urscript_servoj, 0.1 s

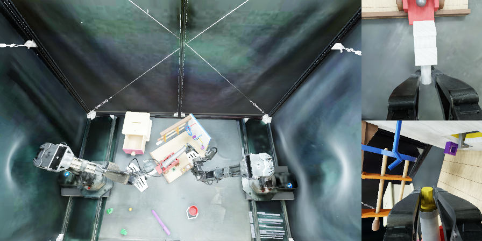R joints 1 19 30 -88 66 -154, 187 -59 119, 91 25 -34, -21 -43 -88, 15. L joints -10 -13 49 23 42 -62, 6 188 86, 21 -28 -94, -80 -60 0, 13. Camera -209 9 1248, 44 -1 -90, 2 -100 2
servoj([0.0112, 0.3395, 0.5194, -1.5272, 1.1582, -2.6829]) # right
rq_move(194) # right
servoj([-0.1755, -0.2306, 0.8559, 0.3983, 0.7290, -1.0862]) # left
rq_move(204) # left

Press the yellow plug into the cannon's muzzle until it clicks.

rq_move(255) # right
servoj([-0.1641, -0.2383, 0.8531, 0.3900, 0.7355, -1.0730]) # left
rq_move(255) # left
